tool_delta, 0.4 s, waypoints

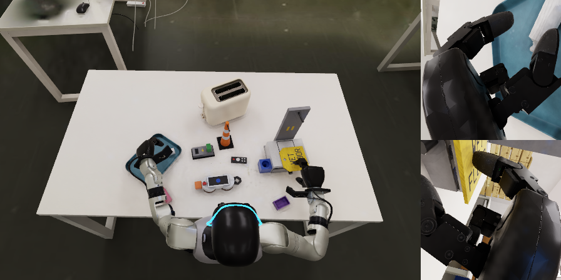R 371 981 409, -13 83 54, -14 -55 82, 52, tips 2 54 133, 0 117 129, -40 45 61. L -209 975 508, 53 77 36, 36 18 -92, 39, tips -4 -63 132, -5 -107 134, -41 -42 56. Camera 1046, 0 87 50, 100 0 0

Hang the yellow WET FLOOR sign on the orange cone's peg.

R497518502464506510484t501505499i501494500 L500500500500500500506t500499500
